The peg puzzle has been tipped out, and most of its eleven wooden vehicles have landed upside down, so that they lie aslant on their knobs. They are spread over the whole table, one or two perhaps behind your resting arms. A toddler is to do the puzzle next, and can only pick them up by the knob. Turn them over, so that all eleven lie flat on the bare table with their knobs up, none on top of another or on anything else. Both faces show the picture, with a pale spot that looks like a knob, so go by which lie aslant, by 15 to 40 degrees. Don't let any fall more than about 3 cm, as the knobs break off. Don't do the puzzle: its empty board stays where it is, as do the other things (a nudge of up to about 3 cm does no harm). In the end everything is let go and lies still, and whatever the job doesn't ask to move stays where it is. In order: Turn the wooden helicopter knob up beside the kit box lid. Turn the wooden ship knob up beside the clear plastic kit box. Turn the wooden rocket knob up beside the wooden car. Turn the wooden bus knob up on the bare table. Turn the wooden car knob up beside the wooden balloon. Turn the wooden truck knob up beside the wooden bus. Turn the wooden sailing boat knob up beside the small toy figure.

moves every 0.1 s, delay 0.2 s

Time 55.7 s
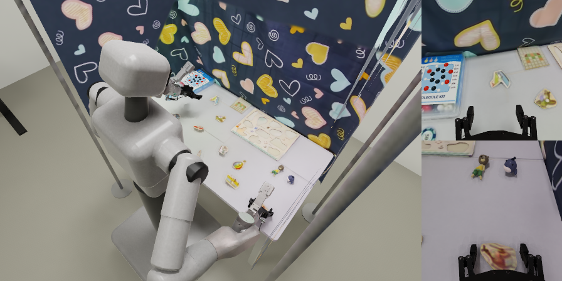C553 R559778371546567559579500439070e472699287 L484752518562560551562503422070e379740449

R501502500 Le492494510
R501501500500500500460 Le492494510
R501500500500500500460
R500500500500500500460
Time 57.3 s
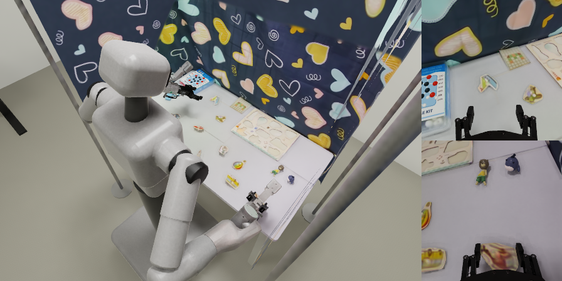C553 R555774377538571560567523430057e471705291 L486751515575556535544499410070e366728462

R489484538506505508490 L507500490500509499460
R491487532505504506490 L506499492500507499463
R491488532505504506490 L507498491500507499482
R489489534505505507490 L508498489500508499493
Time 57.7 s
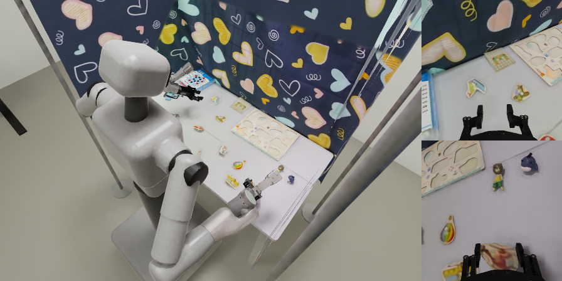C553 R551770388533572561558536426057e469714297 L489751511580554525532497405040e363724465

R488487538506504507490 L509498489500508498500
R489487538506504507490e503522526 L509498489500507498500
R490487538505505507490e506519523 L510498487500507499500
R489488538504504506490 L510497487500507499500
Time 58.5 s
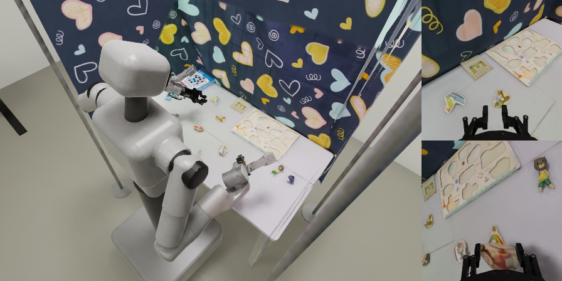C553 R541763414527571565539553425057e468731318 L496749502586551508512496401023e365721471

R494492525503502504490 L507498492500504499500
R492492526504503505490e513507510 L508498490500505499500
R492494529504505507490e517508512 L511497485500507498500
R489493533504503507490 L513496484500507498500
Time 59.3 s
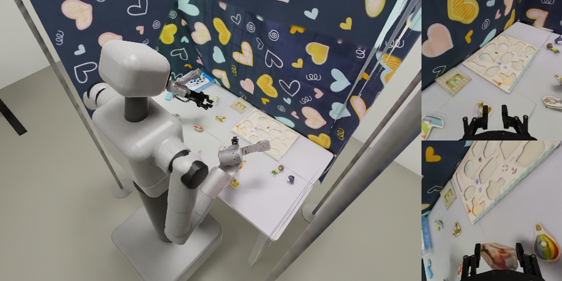C553 R534759437521570569518566427057e474739333 L504747490588547491492496400023e370721475

R494493530505506510490 L515495478500511497500
R493491532507507512490e511505520 L517494477500512497500
R494491528506507512490e516503513 L516496478499511497500
R498494521505506510490 L516496480499511497500
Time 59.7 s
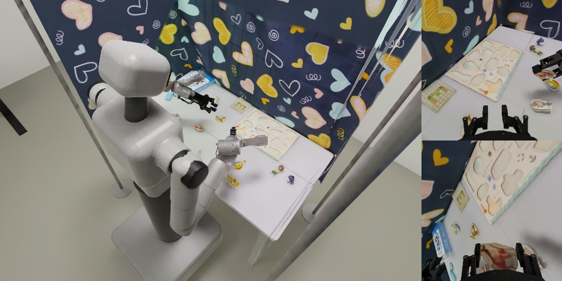C553 R531756449517567572503573431057e478741341 L509746483587545479478496402023e376722477

R498493519506506511490 L514497481499511497500
R499495514506507512490e508501506 L513496483500512497500
R501495511505507512490e513501499 L512497484500512497500
R502498505502503505490 L508498492500506498500
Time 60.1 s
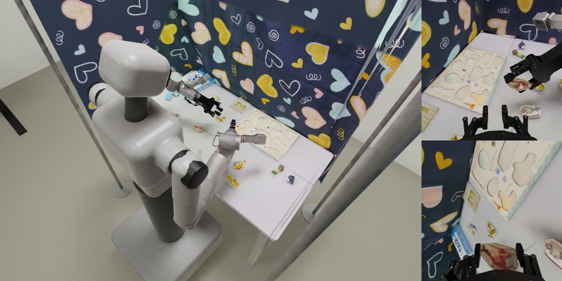C553 R529754457514564575488577437057e480742346 L514744475584542466465496407023e382723479

R501498504503504506490 L507499493500506498500
R500498504504505509490e509499494 L506499490500509498500
R500499503503504507490e516499489 L506499492499507499500
R502500501502504505490 L506499495499506499500
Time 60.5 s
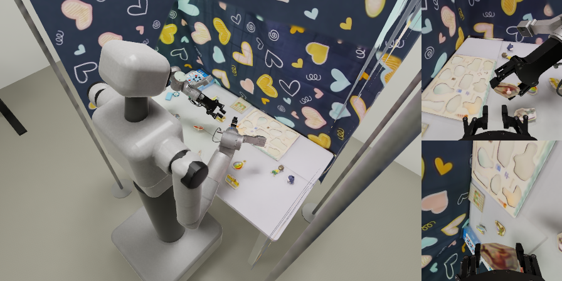C553 R530752460512561578474578443057e483742346 L517744471581539456453498412023e387723481

R501498502504505507490 L505499494500508498500
R500499501504504508490e508499492 L505499495500507498500
R499501500504505509490e510498489 L505499495500508498500
R501502500503506509490 L504500494499511497500
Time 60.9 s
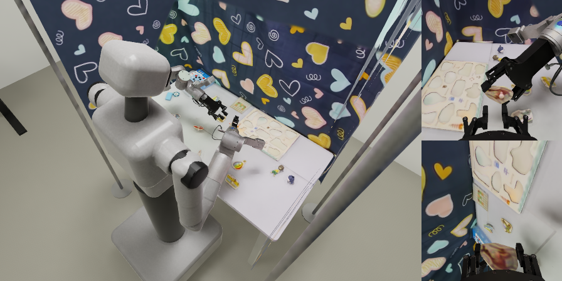C553 R530751461510558581462578450057e486742344 L519744468576537447444498417023e392723483

R498500501504506509490 L505500495499510497500
R498500501504505509490e501499495 L505501497500507498500
R498501500502503505490e506499494 L503500498500504499500
R500503499 L502499499
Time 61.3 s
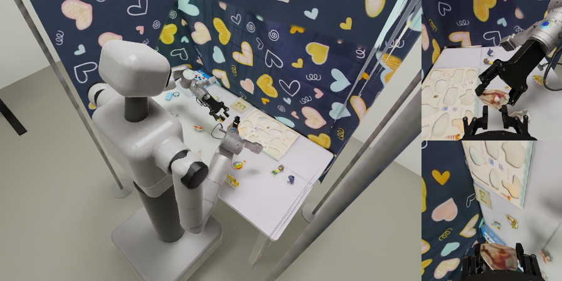C553 R529750462509553584447574459057e487741342 L520744466569534436432500426023e399723484

hold
L500499498
hold
hold
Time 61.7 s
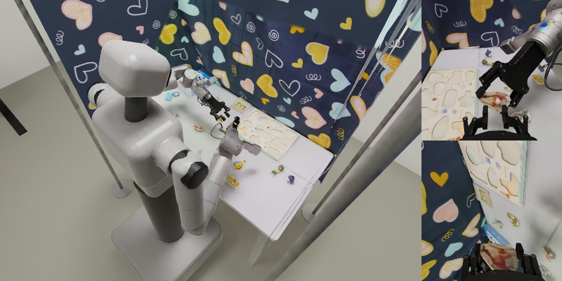C553 R529750462509553585444573461057e488741340 L521744466568534435431500428023e401722485

L503502493
L505504489
L504504490
L504503493
L505503494
L505503493e502497503
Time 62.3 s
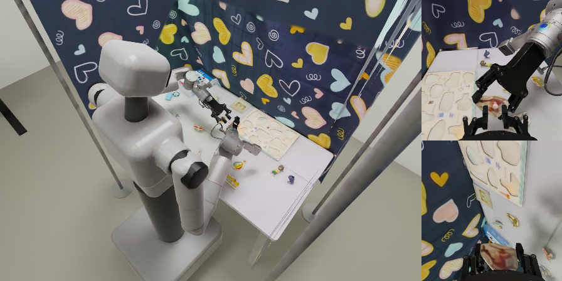C553 R529750462509553584444573461057e488741340 L522745463568534435430500428023e402723484

L503503495e501496504
L503502498
L504502498
L504501498
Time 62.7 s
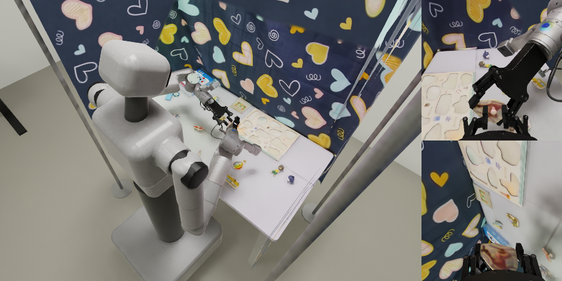C553 R529750462509553584444573461057e488741340 L524746460567534434430500428023e403723484

L503501499
L502501500
L502501501501499501477
L501501501501499501477
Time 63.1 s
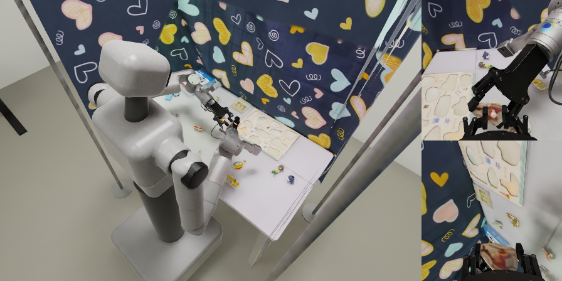C553 R529750462509553584444573461057e488741340 L525746459567534434430500428023e403723484

L500499500500500500487
L500499500500500499492
L500499500500500499492
L500499500500500500492
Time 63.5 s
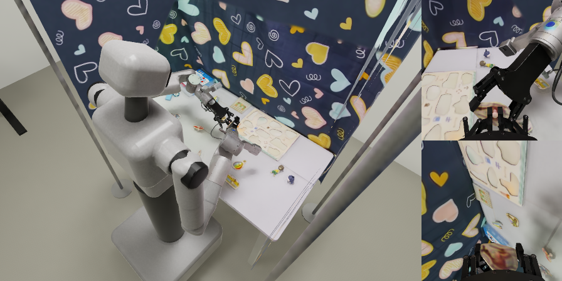C553 R529750462509553584444573461057e488741340 L525747459568535435431500428009e404723484

hold
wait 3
R500500500500500500514
R500500500500500500513
R500500500500500500512
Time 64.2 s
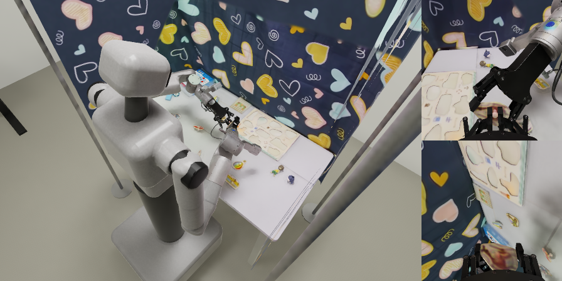C553 R529750462509553584444573461057e488741340 L525747459568535435431500428009e403723484

hold
hold
hold
hold
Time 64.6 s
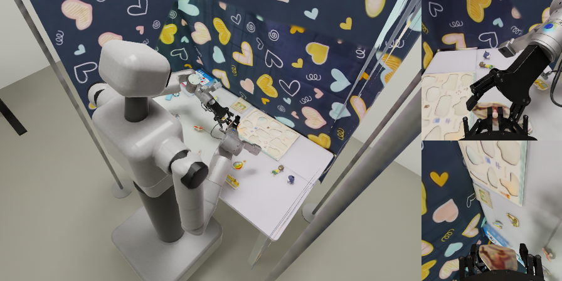C553 R529750462509553584444573461069e488741340 L525746459568534435431500428009e403723484

R504502496 L497500503
R508504492 L494498506
R508504492499495498500 L494498506502502500492
R505503495499491496500e521497492 L496498504504503501492
R506501496499486493500e528496493 L497499505507505502492
R506501496498483490500 L495499505509506502492
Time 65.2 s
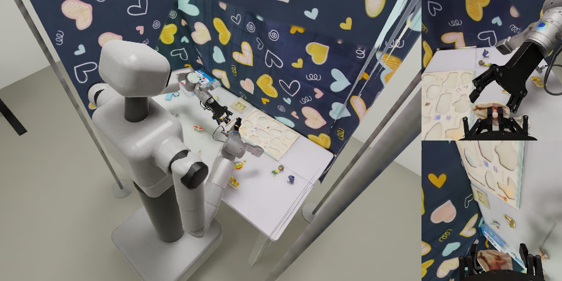C553 R530752460507553584446573459069e489741338 L524746460567535434430500429009e403722485

R508501495498482489500 L495499507509506502492
R506500496499482490500 L494500508509506503492e506480515
R506501495499482490500 L494501510509507503492e506478515
R505501495498482490500e525493504 L493501512510507502492
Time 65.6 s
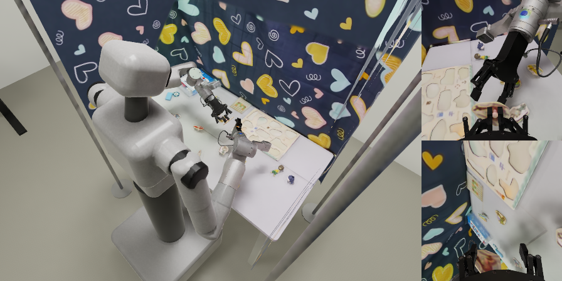C553 R531753458491555583468577445069e501738336 L521746462560545434424506436009e405718489

R505501495498482490500e524493506 L492502514510506502492
R504499497499482491500 L491502514509506503492
R503501496499482491500 L490503516509506503492e503478512
R501501495499482490500 L490504517509507502492e502476512
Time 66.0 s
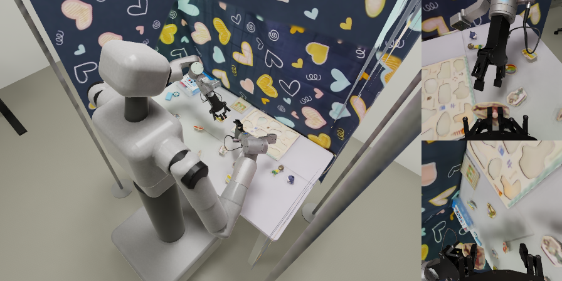C553 R531754456477559578494579438069e511735336 L518747467551556435418511444009e407711493

R500501495499482490500 L487506521510506502492
R499501495499482490500e532481502 L487506521509506503492
R499501496498482491500e535478501 L486506522509506503492
R500502494498482490500 L486507523509506502492e500478509
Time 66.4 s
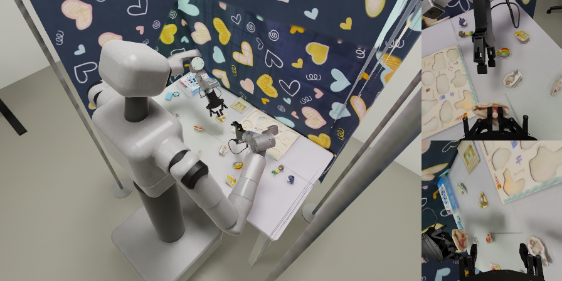C553 R530755453466564569520577439069e521731338 L513749473543566438412515454009e408703497

R499501495499482490500 L484508523509506502492e499475509
R496501496499481490500e527479508 L482509527510506503492
R495501497499481490500e528476508 L483509526510507503492
R498501495498482489500 L483509525509506503492
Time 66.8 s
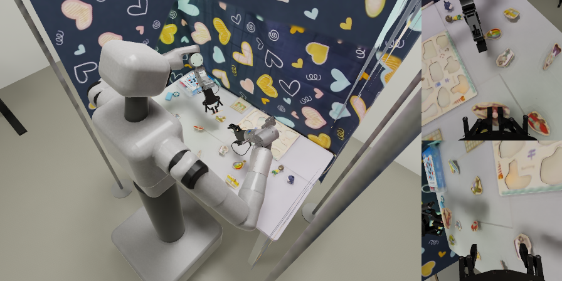C553 R529757451458569559542572444069e530725339 L508751481537573442409517463009e408697499

R496500496498482490500 L482510525509506503492e499482505
R494500497499481491500 L482511526509506503492e499479505
R494500499499481491500e533459511 L482510527509506503492
R498501496499482490500 L482510526509506502492
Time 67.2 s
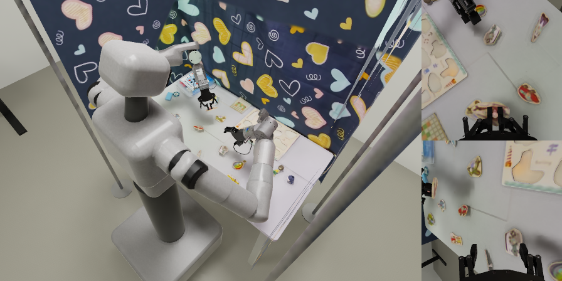C553 R526759448454577545564563457069e539718343 L501755490528582449405517475009e408692501

R502500496499482488500 L482511524509506502492
R500500497499481489500 L482512522509506503492e499485503
R499499498499481489500 L484511520509506503492e501482503
R500499499499482489500 L484510522509507503492
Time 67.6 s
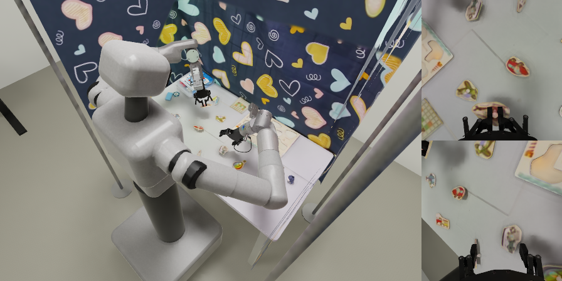C553 R522761446453583530581554478069e551700349 L493760501520589459402516487009e407688502

R497499500499481490500 L486510520509507503492
R496500500499481490500e505465529 L487510517509506503492
R498500501499481490500 L489509513509506502492e501485501
R498500501499481490500 L490509511508507502492e502483502
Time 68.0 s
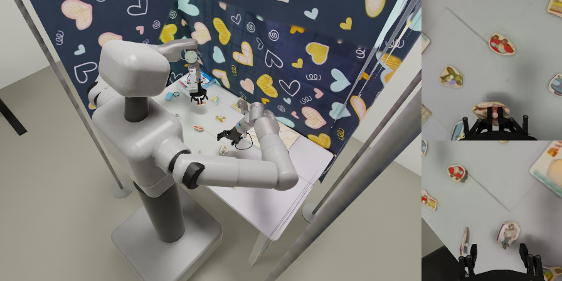C553 R520762445458589518590544497069e555687357 L488764509514594469401513497009e407684503

R497499501499489494500e499479519 L492505507505505502492
R497500501499488494500e498477520 L496505505505504502492
R500501501499485492500 L496506504507506502492
R498499502499489495500 L498505502505505501492e504488500
